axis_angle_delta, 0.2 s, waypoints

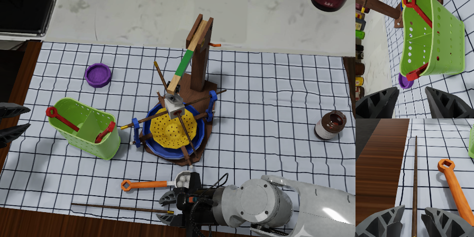R 208 29 43, 1 79 -61, 100 -1 1, 25. L 352 338 181, 57 -54 -62, -64 18 -75, 29. Camera 88 -12 806, 42 3 -91, 8 -100 0

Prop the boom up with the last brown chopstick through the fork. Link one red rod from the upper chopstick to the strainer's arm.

right position: 0.0 -0.1 -0.1; rotation: 0.14 -0.18 -0.97 0.8; gripper: 2.4
left position: -0.1 0.1 -0.2; rotation: -0.53 0.57 0.63 15.1; gripper: 2.8
